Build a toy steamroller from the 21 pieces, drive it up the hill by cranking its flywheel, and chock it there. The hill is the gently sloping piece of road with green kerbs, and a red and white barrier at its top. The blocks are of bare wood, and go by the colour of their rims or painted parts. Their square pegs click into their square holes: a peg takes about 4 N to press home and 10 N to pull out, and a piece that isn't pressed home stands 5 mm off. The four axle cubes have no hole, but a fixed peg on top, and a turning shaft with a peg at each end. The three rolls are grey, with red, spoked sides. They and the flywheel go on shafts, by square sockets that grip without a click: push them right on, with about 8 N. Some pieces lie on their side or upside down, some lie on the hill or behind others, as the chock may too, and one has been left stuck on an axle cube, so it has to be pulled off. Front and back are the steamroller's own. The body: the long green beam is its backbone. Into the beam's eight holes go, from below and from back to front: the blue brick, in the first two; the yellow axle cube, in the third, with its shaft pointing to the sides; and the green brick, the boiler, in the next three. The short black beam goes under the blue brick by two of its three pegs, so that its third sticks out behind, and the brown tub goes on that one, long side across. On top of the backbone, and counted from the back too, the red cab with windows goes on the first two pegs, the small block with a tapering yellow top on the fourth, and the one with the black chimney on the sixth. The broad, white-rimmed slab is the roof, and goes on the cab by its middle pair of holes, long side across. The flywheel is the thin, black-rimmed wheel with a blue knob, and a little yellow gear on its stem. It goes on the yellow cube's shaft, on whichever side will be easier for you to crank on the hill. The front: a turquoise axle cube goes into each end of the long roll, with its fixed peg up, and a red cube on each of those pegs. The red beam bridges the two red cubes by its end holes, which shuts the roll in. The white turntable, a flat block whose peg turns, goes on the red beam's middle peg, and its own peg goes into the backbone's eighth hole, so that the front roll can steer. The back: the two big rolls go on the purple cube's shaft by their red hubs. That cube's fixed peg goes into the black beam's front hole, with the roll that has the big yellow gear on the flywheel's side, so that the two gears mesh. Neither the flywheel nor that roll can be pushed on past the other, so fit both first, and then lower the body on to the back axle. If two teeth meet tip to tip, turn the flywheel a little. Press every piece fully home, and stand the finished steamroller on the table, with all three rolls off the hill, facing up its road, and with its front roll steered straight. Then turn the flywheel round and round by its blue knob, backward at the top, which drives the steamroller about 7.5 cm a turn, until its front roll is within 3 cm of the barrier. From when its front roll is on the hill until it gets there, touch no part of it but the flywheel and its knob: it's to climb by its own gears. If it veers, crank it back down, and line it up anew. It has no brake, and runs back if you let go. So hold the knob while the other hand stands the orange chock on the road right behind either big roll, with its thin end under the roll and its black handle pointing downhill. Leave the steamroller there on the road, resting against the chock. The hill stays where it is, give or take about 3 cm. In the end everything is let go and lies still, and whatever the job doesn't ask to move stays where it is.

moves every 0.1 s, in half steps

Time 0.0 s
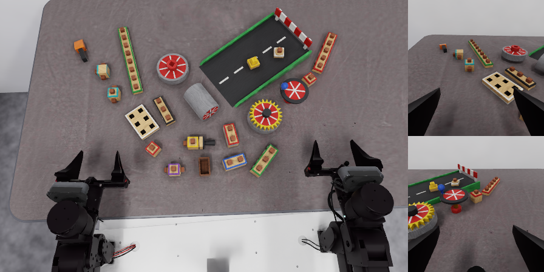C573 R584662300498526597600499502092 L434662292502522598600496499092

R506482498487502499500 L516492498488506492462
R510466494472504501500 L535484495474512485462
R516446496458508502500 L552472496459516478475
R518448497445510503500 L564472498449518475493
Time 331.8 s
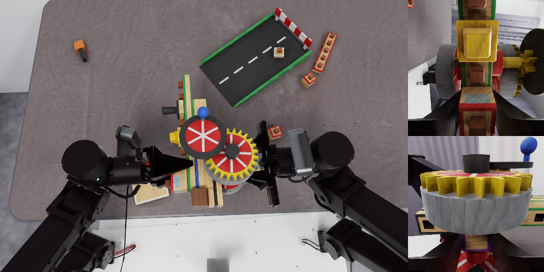C573 R510627277400497493493509599031 L494626276600504507503401510031

R500500504
hold
hold
R501500502500502500526
R501500502500500500526
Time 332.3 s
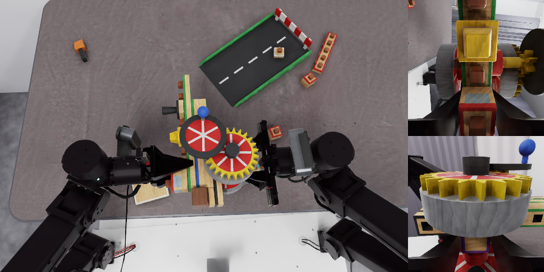C573 R510626279400496496496508600043 L495627276600504507504401512031

R502502499499498498522
R502516484494490496500 L496490502507498497490
R500516485494490496500 L496488502507500497490
R500510489495492498500 L498490501506500498490
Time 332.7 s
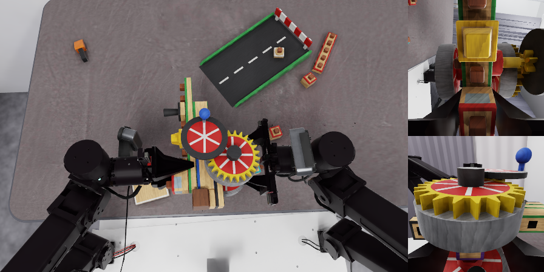C573 R510626279400496496495508600056 L495627275600504507504401512031

R500504494 L498494501
R501502497 L501494502
L500496500
hold
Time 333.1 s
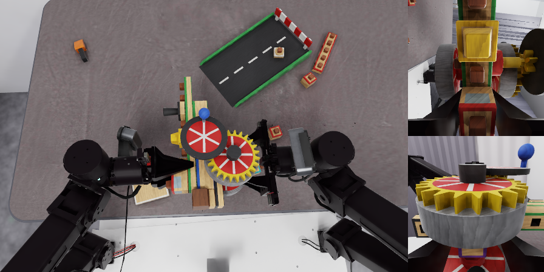C573 R510626278400497494494509599056 L495627276600504507503401511031

hold
R511502500 L486498502
R524502501 L470500501
R532500500 L455510505501496502490
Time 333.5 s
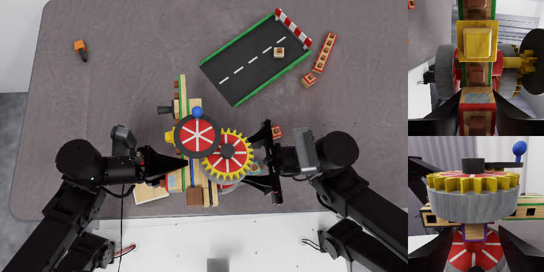C573 R513627278400497495495509599056 L491626276600503508502400510031

R534498499 L449520508498494505490
R532500498 L447534519497484514490
R528500499 L450542525495474519490
R519500499 L455542527495470524490
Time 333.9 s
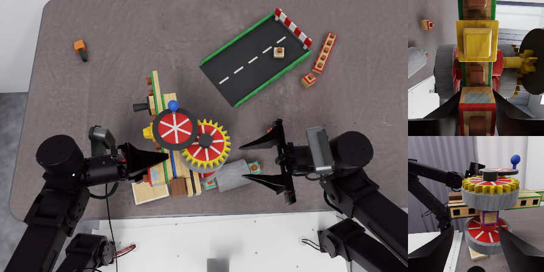C573 R518627279400497495494510599056 L482629280598509519508401509031

R514498498 L462542528493472526490
R507498497 L467540526490476530490
L469538525489480531490
L474536521488488533490
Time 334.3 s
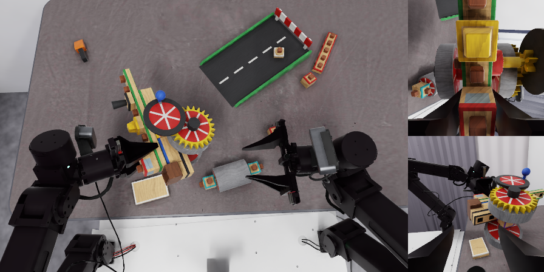C573 R520627278400497494493510599056 L474636288587532539527405516031

L478532520486494534490
L484528515484502535490
L487524512483508533490
L491520506483514533490
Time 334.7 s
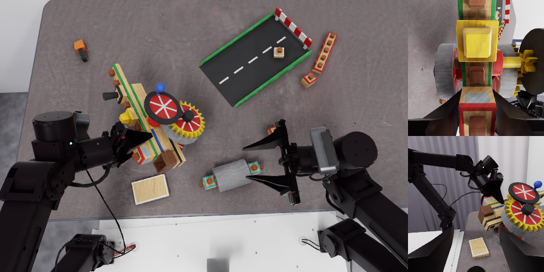C573 R520627278400497494493510599056 L469641295574556538550417525031

L494518502482516531490
L497516499482520529490
L497516497482522529490
L498514494482524529490
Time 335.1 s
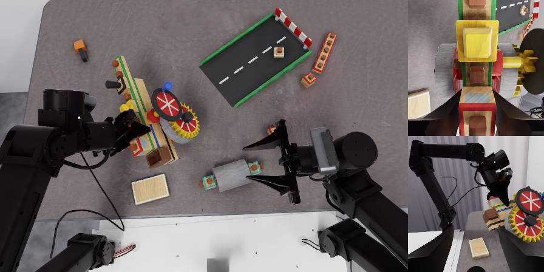C573 R520627278400497494493509599056 L466643299561574528570433525031

L499514492482524529490
L498514490481526527490
L497514488481526527490
L497514486482526529490
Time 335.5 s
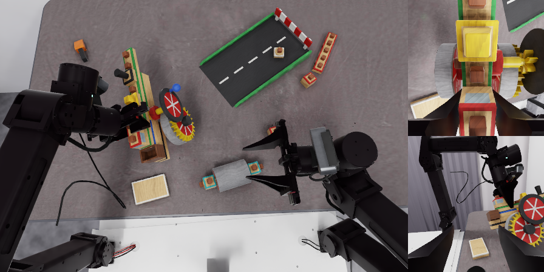C573 R520627278400497494493509599056 L465644303547587517585450516031

L496514484482526529490
L493514483482526531490
L491514482484526530490
L490512480485528532490
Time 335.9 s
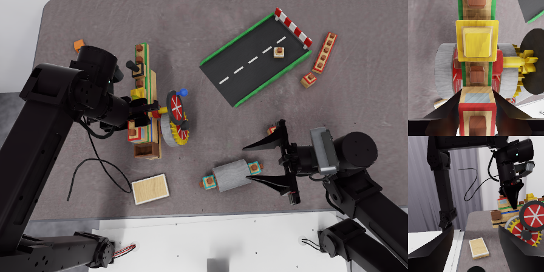C573 R520627278400497494493509599056 L464645305531595509595468502031

L488512481485528532490
L488514481487528531490
L484514481488528533490
L482512482489530532490
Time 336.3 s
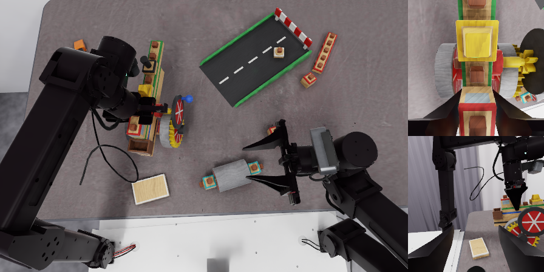C573 R520627278400497494493509599056 L464646308516599506598485484031

L480512482490530534490
L478512483492530533490
L475512482492532533490
L474510485494534533490
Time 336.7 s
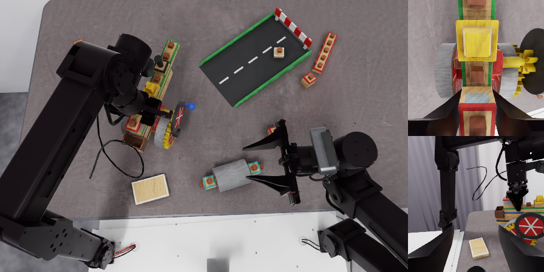C573 R520627278400497494493509599056 L463646310502600509593501464031

L473508487496534532490
L472508490494536528490
L471506492495536526490
L471508497494538522490
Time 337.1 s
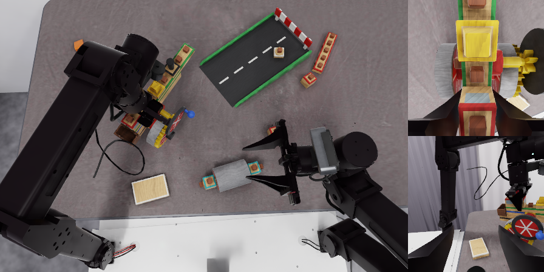C573 R520627278400497494493509599056 L462646313495599514582512444031

L471508497490540517490
L472512496482538509490
L474516493477536503490
L476526484472528501490
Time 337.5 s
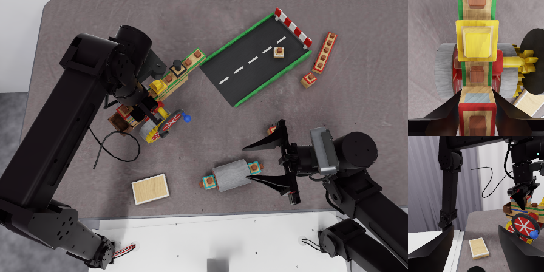C573 R520627278400497494493509599056 L460647317498599513567511426031

L482534473472520501490
L485534469473514502490
L489526468477508501490
L489524468480502504490
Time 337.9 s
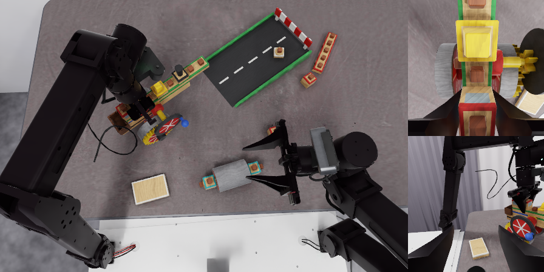C573 R520627278400497494493509599056 L459651318502600507560505420031

L491524467483500505490
L488528466483500505490
L488528466483498505490
L488522466483498505490
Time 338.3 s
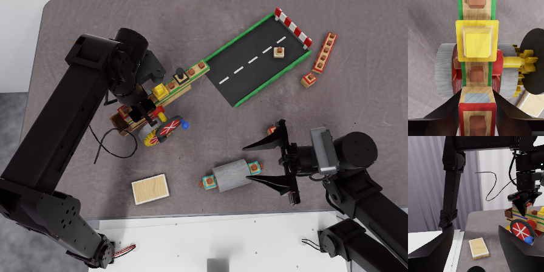C573 R520627278400497494493509599056 L459654318502600507560504420031

L488514466484498504490
L488510466484498504490
L489508463483498505490
L489508463483498505490
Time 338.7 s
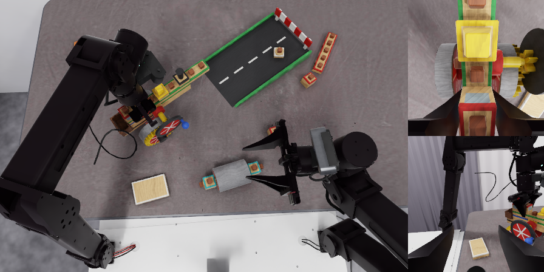C573 R520627278400497494493509599056 L459654318502600506560504420031

L489508463483498505490
L492506469485498506490
L494504479491498504490
L495502489
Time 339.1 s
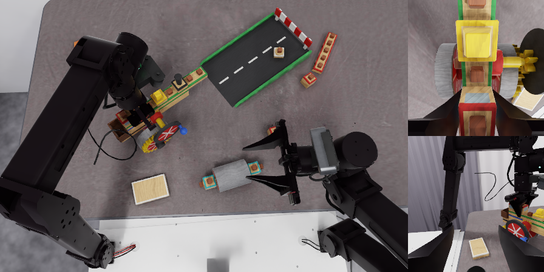C573 R520627278400497494493509599056 L458655315500600501560500420031

L498502494
L498500496
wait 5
L497512499
L497524499
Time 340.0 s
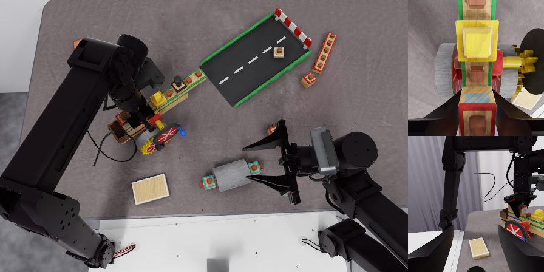C573 R520627278400497494493509599056 L458656313499600499561500421031

L498526501
L500520506
L500512506505502496490
L497510503508502493490
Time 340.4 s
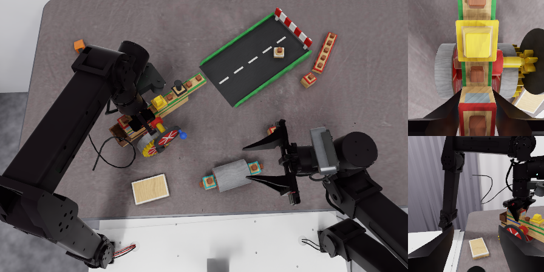C573 R520627278400497494493509599056 L457660313500600500561500420031

L493510499513502484490
L490510497516502476490
L488512496520502470490
L488512496523502467490
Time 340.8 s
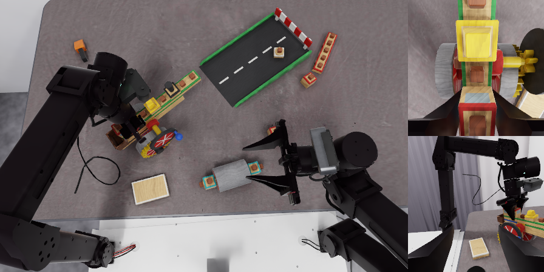C573 R520627278400497494493509599056 L454660310515598511561500421031

L488514498527504465490
L491516499527504465490
L491518499527504465490
L488520498527504465490
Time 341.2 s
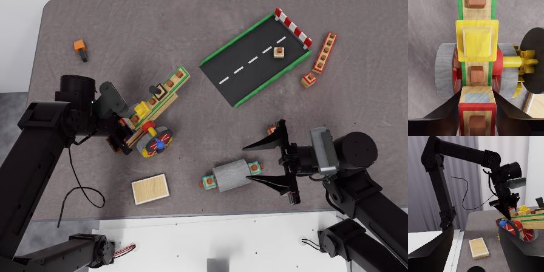C573 R520627278400497494493509599056 L451662308536589527561499421031

L488520498526504468490
L490520497521504472490
L494516500516504481490
L494516500513502484490
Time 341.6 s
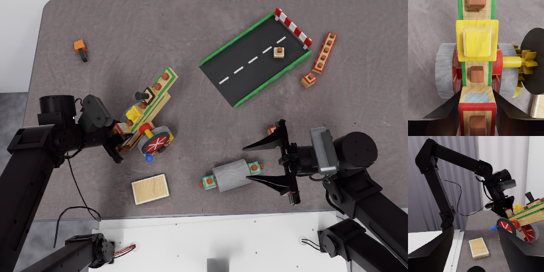C573 R520627278400497494493509599056 L449664307551578538560499420031

L493516499513502484490
L493516499513502484490
L494516500512502487490
L494514500510500487490
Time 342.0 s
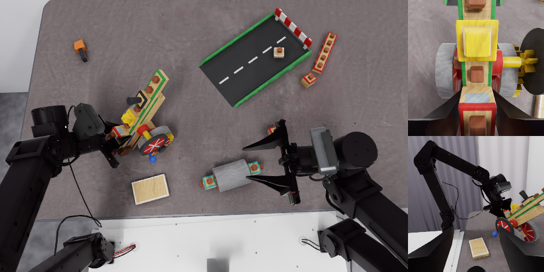C573 R520627278400497494493509599056 L448666306558569543560499420031

L496512500508500493490
L496510502505500496490
L499510503
L499508503
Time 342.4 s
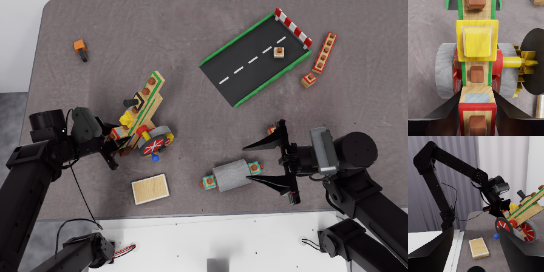C573 R520627278400497494493509599056 L448666306560566545560499420031

L499508503
L499508503
L499508503
L496508502
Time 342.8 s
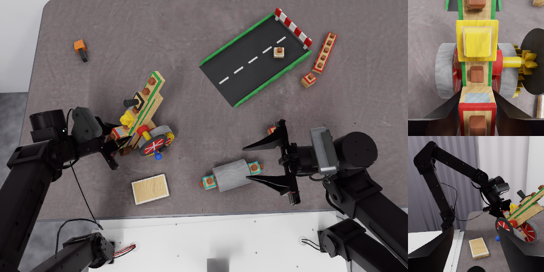C573 R520627278400497494493509599056 L448666306561565545560499420031

L496506502
L496506500
L496506500
L496506500
L496504500
L497504499
L497504499
L496504500
L496504500
L498504501
L498504501
L497504499
L498504501
L498504501
L498502501
L500500500
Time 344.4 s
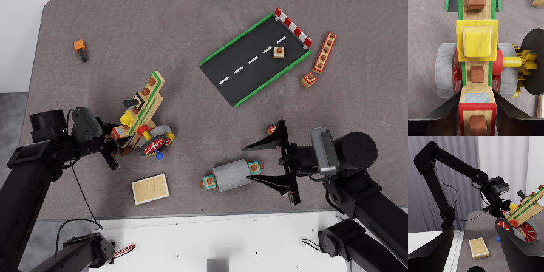C573 R520627278400497494493509599056 L448666306561565545560500420031

L500500500500500500526
L500502500500500500526
L502498499499502498522
L518482497504508488505
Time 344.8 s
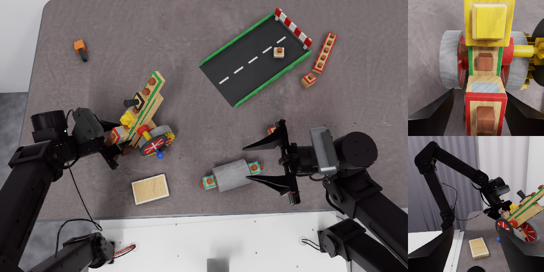C573 R520627278400497494493509599056 L446669306555570545562502422055

L523478497505508485500
L521480498505508485500
L516486498503506490500
L510492498501504493500
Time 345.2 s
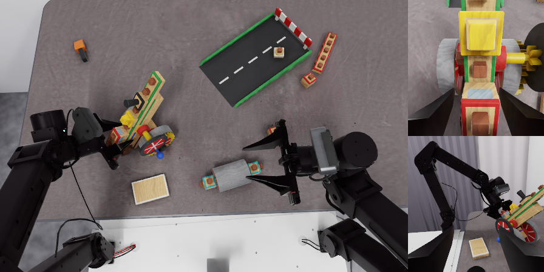C573 R520627278400497494493509599056 L448667306560566545560500420056

L506494498
L504496498
hold
hold
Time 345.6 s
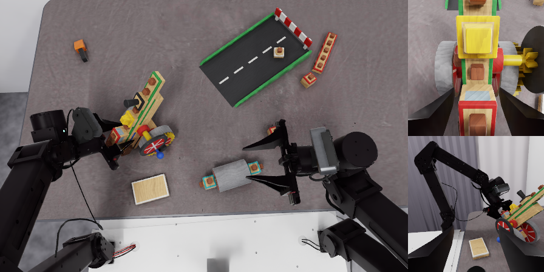C573 R520627278400497494493509599056 L448667306561565545560499420056

hold
R499498529498510496500 L478482489
R495496558495518493500 L459466478499500503500
R499500593491528489500 L454444460493496505500
R501504610488534487500 L460434445486494508500
